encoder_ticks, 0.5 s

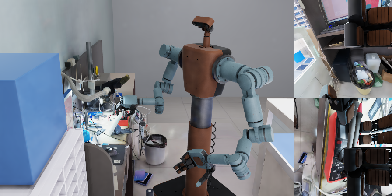R joints 107 -79 16 74 -71 -90 -84, 420 -333 79, 7 -14 -99, -68 72 -15, 25, tips -69 -77 103, -74 -112 112, -52 -123 109, -14 -81 61, 5 -92 53. L joints -81 -73 -124 77 -78 -107 -1, 363 369 -1, 83 32 -46, 32 -94 -9, 147, tips -81 47 121, -118 210 87, -92 222 82, -12 82 61, 8 92 53. Torso joints 190. Base. Camera 1089 1303 852, -44 -83 -34, -89 46 0
3270,1148,2230,2885,1241,1025,1092,25,-69,-77,103,-74,-112,112,-52,-123,109,-14,-81,61,5,-92,53,1128,1217,633,2926,1158,829,2035,147,-81,47,121,-118,210,87,-92,222,82,-12,82,61,8,92,53,190,0,0,2048

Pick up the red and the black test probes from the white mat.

3357,1304,2288,2923,1365,1296,1143,22,-70,-77,103,-75,-113,112,-52,-123,110,-14,-82,62,5,-92,53,1128,1217,633,2926,1158,829,2035,147,-81,47,121,-118,210,87,-92,222,82,-12,82,61,8,92,53,190,0,0,2047
